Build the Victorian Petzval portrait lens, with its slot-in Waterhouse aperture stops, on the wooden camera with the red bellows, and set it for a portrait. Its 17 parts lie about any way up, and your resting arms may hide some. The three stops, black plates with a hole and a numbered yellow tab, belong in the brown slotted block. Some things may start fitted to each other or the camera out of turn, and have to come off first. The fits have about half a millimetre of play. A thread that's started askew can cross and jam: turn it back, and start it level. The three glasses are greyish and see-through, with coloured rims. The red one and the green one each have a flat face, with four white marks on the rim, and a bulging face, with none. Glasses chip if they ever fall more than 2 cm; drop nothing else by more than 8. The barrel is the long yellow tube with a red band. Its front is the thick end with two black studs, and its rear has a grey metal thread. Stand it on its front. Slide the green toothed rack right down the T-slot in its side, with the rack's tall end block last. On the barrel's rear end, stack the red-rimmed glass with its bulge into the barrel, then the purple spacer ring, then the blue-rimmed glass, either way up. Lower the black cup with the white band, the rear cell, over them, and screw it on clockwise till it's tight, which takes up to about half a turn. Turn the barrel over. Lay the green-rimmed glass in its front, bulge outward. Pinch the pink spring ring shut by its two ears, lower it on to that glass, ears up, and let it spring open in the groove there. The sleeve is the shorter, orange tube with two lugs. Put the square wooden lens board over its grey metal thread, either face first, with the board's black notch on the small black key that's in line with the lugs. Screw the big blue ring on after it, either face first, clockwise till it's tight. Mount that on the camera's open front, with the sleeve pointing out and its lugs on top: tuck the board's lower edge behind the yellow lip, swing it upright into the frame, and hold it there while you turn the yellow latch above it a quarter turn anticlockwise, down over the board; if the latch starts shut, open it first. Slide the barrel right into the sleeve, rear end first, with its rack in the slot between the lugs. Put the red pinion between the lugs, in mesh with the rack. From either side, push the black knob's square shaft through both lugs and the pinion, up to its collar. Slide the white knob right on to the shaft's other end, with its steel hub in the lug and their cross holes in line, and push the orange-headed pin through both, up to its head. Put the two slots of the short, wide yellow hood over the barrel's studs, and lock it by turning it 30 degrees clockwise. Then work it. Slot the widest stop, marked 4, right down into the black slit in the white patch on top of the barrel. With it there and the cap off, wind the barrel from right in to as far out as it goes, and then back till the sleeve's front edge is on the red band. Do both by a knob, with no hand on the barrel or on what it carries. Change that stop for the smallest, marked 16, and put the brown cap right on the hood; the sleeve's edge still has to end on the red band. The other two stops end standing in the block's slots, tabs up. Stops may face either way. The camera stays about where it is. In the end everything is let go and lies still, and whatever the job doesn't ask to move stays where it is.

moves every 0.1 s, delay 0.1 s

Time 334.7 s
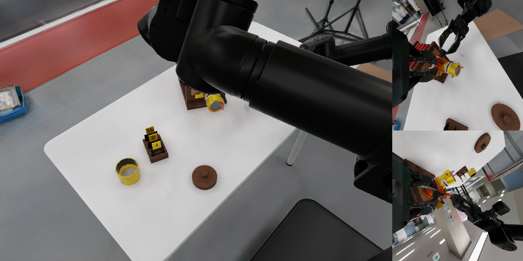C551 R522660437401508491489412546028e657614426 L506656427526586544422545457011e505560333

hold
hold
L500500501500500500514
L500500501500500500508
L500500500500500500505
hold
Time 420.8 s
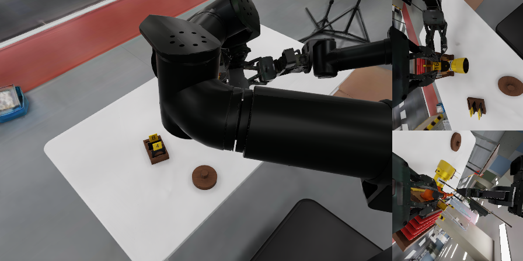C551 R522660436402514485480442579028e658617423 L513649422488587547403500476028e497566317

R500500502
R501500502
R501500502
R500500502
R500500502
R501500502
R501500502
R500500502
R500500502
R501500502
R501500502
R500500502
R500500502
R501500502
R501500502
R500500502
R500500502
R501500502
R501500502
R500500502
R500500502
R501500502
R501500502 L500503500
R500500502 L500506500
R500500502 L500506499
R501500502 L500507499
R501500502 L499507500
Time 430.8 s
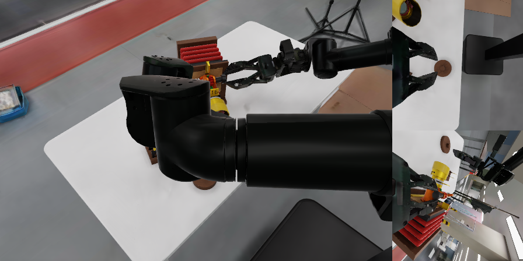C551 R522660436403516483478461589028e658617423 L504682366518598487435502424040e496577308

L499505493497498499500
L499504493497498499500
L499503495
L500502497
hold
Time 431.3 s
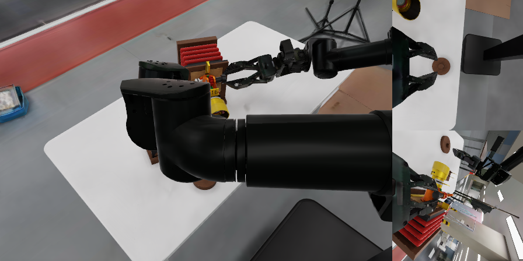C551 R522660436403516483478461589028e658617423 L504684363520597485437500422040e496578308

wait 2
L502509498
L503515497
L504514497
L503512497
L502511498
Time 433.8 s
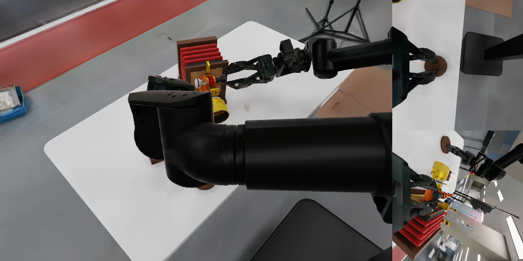C551 R522660436403516483478461589028e658617423 L506695361520597484438500422020e497582308

hold
L500486500
L500472500
L498460502506502504490
L498455504511504507490
L502460506514506508490
L503469509515506509490
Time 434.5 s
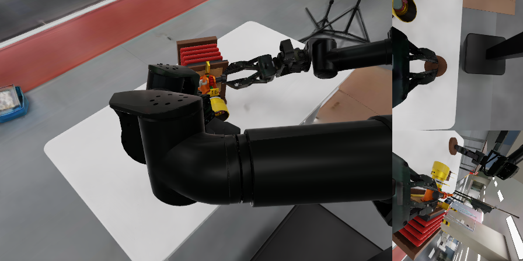C551 R522660436403516483478461589028e658617423 L505680361513599492435502424020e494575297

L507481511515506509490
L508490513515507509490
L511495514515507508490
L511498513515506508490
L511499512514506508490
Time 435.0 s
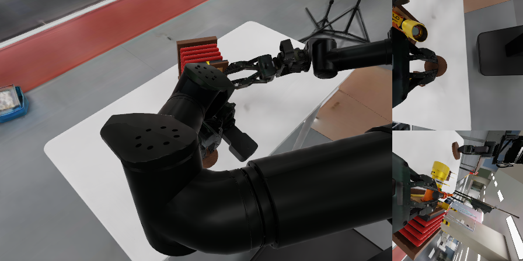C551 R522660436403516483478461589028e658617423 L507673367495598519426509434020e494572282

L512499512514507508490e503502485
L512499512514507508490
L511500510513506508490
L511500511513506508490
L512501510513506508490
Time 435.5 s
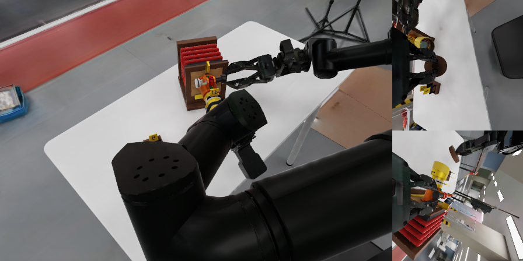C551 R522660436403516483478461589028e658617423 L510672375482587545417510446020e496575275

L512502510514506508490
L512503509513506508490
L513504508512506507490
L512503510513506507490
L510504510513506508490
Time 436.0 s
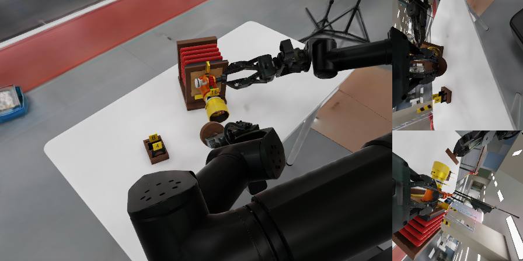C551 R522660436403516483478461589028e658617423 L514671383474568569409508458020e498582272

L510505509513505508490
L510504509513505508490
L509505509512506508490
L505505504506503505490
L504505504506502504490
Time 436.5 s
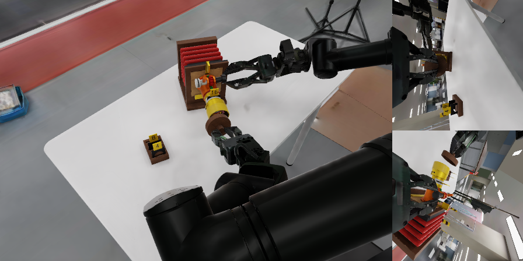C551 R522660436403516483478461589028e658617423 L517671389473546585405502469020e500591274

L505499508509504506490
L504503506507503505490
L502502503504502503490
L503501504505502503490
L503500506507503504490
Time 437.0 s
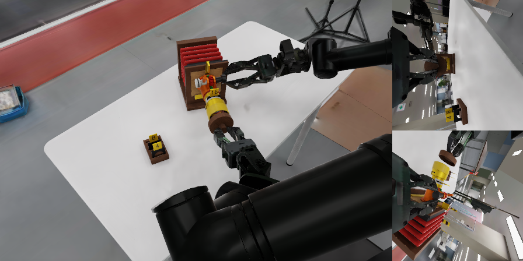C551 R522660436403516483478461589028e658617423 L519671392474533591404497474020e502596277

L503501506506503505490
L502501505505502504490
L501500503503501502490
hold
hold
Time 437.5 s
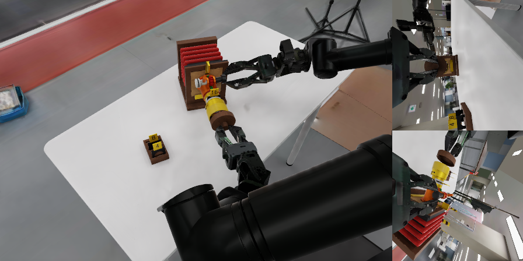C551 R522660436403516483478461589028e658617423 L521671394476524594403493477020e504601280

L499498501
L499498501
hold
L499502503
L498504505
L498506505500499500490
L499505504
L499504505
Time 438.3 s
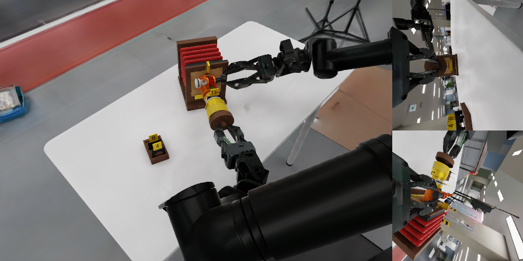C551 R522660436403516483478461589028e658617423 L520673395476524594403493477020e504602282

L498503506
L498502506
L499501503
hold
hold
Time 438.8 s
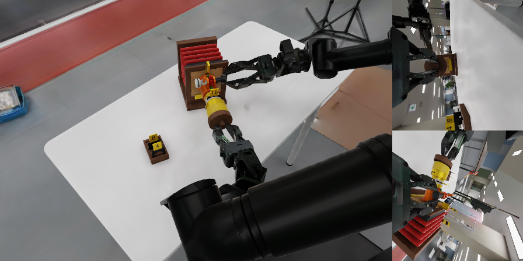C551 R522660436403516483478461589028e658617423 L519674397475524594403493476020e504603284

hold
L500500503501499500490
L500499505
L499499506
L498499507
L498499507
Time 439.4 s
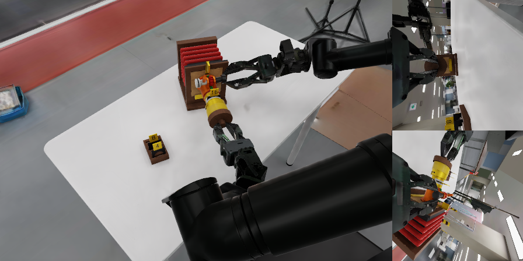C551 R522660436403516483478461589028e658617423 L519674399474523594403494475020e505604285

L498499508
L498499508
L498499508
L498499504
L499499502
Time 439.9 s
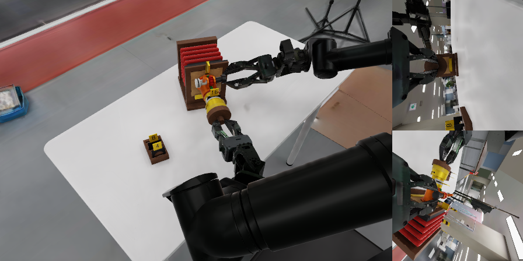C551 R522660436403516483478461589028e658617423 L518674402474523594403494475020e505604287

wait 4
L499500502
L499500502
L499500502
L499500502
L500500500
hold
L500500499
hold
L500500500500500500520
L500500500500500500520
L500500499500500500516
L500500499500500500507
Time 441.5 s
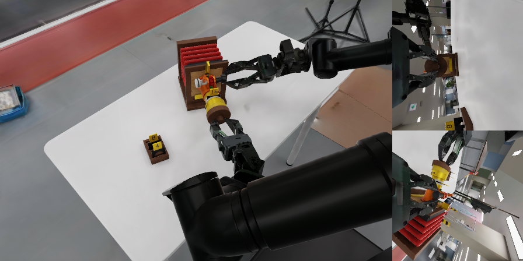C551 R522660436403516483478461589028e658617423 L518674403474523594403493475034e505604287

hold
hold
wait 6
L504500488
L507500477
L501497469497502499500
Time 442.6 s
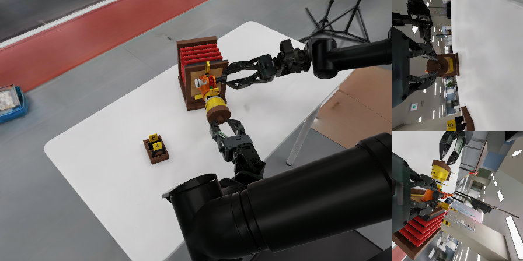C551 R522660436403516483478461589028e658617423 L518673402475522594403493475038e505604286

L494491467495504499500
L491489477497503500500
L484482479494505499500
L477473474491509499500
L465464472491509500500
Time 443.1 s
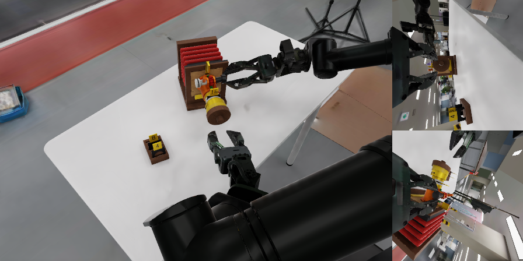C551 R522660436403516483478461589028e658617423 L516668386484532593401494486038e502591270

L466463473491509500500
L469466478493507500500
L474471483495505500500
L485482493498503501500
L492491499
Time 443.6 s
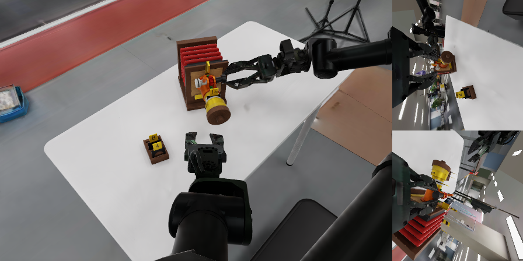C551 R522660436403516483478461589028e658617423 L503655373498546589400494501038e508573248

L500498501
hold
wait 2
R500500500496500499490
R500500500493500498490
R500501499492500498490
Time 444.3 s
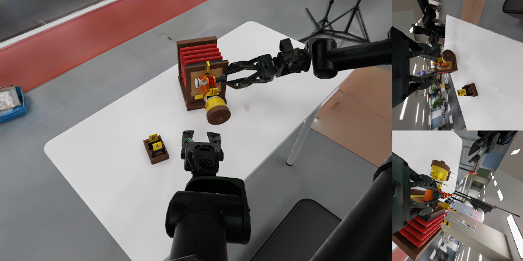C551 R522660436403516482478465591028e658617423 L502654373498546589400494501038e508572247

R500501499492500498490
R500501499495500499490
hold
hold
hold
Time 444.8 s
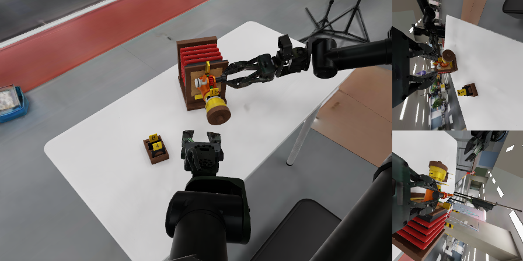C551 R522660436403516481477473594028e658617423 L502654373498546589400494501038e508572247

R500500499500500500514
R500500499500500500513
R500500499500500500511
R501501497500499499505
R501501497
R500501497
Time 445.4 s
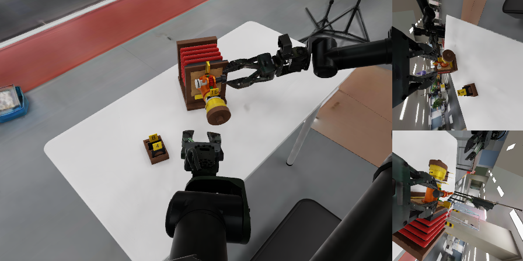C551 R522660437403516482478473594039e659616423 L502654373498546589400494501038e508572247

R500501496
R500501496
R500501496
R500501496
R499501496
R500501496
R500500496
R499501496
R500501497
R500501497
R500501496
R500501496
R499500496
R499500496
R500501496
R500500496
R499500496
R500501496
R500501497
R500501497
R500501496
R499501496
R499501496
R500500497
R500500497
R499500496
R499501496
R510501498
R521501500
R528502502506499501500
R526500501511499503500
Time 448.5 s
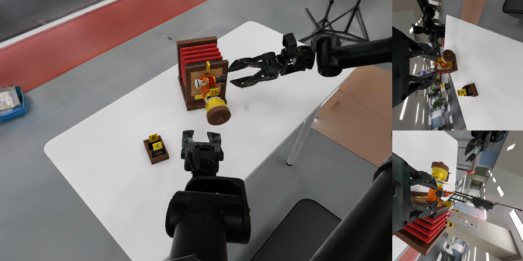C551 R527660439403516482478471593039e662615424 L502654373498546589400494501038e508572247

R517500499508499502500
R514501499509499501500
R513498499511499502500
R513499500510499502500
R508500498506499502500
